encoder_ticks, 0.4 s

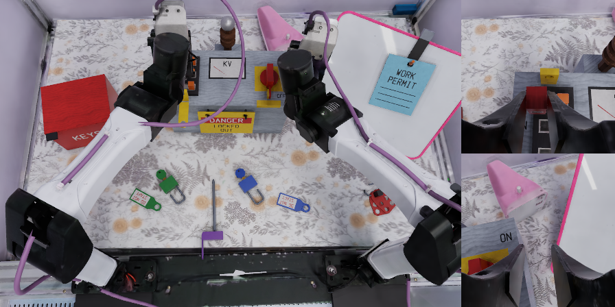R joints 32 95 74 -7 43 20, 447 -150 237, 91 -24 -34, -25 -97 1, 29. L joints -28 98 81 -8 -26 -10, 476 131 245, 92 0 -38, -1 -100 -3, 18. Camera 22 27 893, 31 -1 -95, -3 -100 0
2413,3133,2895,1966,2542,2272,29,1724,3165,2965,1961,1751,1934,18

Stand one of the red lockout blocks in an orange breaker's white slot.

2413,3133,2895,1966,2542,2272,30,1723,3173,2969,1998,1771,1932,5
